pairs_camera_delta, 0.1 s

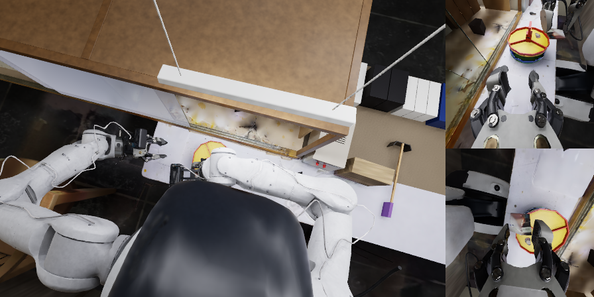R -95 98 913, -41 18 90, 2 -98 21, 48. L -227 4 946, 94 6 33, 0 98 -18, 39. Camera 1027, 0 -18 -98

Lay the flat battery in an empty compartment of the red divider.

R: position x=-19 y=-26 z=+5 rotation rx=+1.7 ry=+0.6 rz=-4.5 grip=-44 | L: position x=-2 y=-1 z=+0 rotation rx=+0.1 ry=-0.1 rz=+0.0 grip=+1
